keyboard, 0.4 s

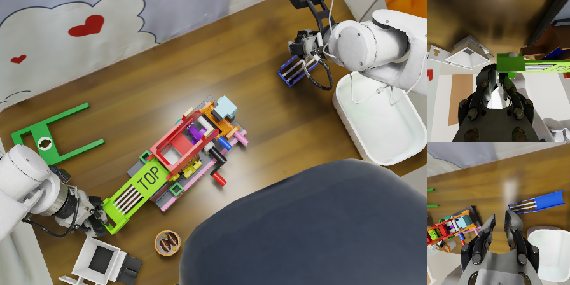R 180 829 404, -37 84 41, 91 22 36, 20. L -246 916 18, 42 86 -30, 71 -11 69, 3. Camera 1030, 0 98 21, 100 0 0

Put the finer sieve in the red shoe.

L> d7 r1 w7 x3
